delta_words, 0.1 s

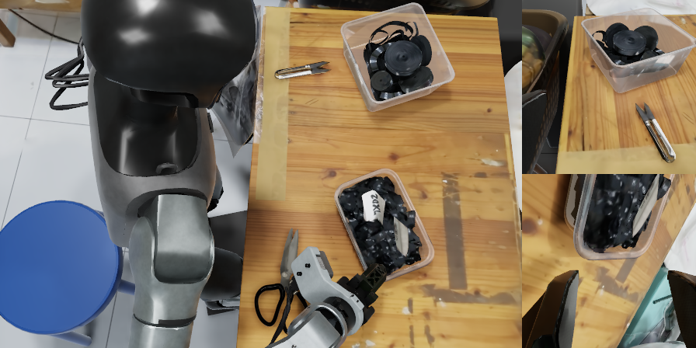R 157 751 62, 55 70 46, 53 -72 45, 48. L -20 671 527, 96 24 -14, -14 -1 -99, 82. Camera 853, 0 96 29, 100 0 0

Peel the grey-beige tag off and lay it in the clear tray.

R left 10 up 31 near 29 tipaway 1 tipright 1 open 9 L right 0 tipaway 0
